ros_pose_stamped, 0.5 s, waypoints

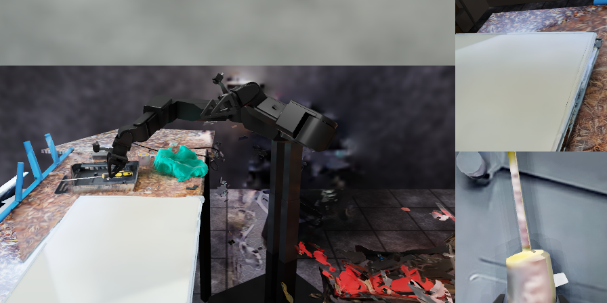R 760 -173 34, 41 -9 -91, -22 -98 0, 26. L 531 212 331, 93 -2 -36, -14 -94 -31, 99. Base. Camera 1238 1412 709, -51 -79 -34, -84 54 0
right_pose: {position: {x: 0.7597, y: -0.1730, z: 0.0343}, orientation: {x: 0.971, y: -0.106, z: 0.212, w: 0.024}}
right_gripper: {position: 0.0264}
left_pose: {position: {x: 0.5314, y: 0.2123, z: 0.3310}, orientation: {x: -0.811, y: 0.149, z: -0.559, w: 0.089}}
left_gripper: {position: 0.0992}
base: {forward: 0.0000, left: 0.0000, turn_left: 0.000}

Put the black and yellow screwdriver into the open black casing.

right_pose: {position: {x: 0.7606, y: -0.1720, z: 0.0348}, orientation: {x: 0.971, y: -0.108, z: 0.213, w: 0.024}}
right_gripper: {position: 0.0437}
left_pose: {position: {x: 0.5314, y: 0.2120, z: 0.3310}, orientation: {x: -0.811, y: 0.149, z: -0.559, w: 0.089}}
